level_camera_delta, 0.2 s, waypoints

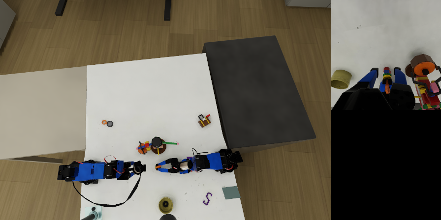R -39 845 9, -100 -4 -9, -9 2 100, 9. L -150 800 13, 37 93 1, -2 -1 100, 31. Camera 894, -1 94 33, 100 1 0

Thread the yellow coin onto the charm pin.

R502490501501500494491 L500500500
